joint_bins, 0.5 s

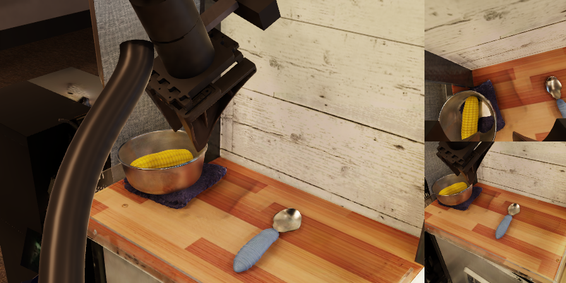R joints 18 98 76 -37 6 30, 379 127 104, 51 6 -86, -19 -97 -18, 45. Camera -67 -306 408, 67 59 -45, 66 -75 0

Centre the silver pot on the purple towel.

126 116 126 111 127 126 255
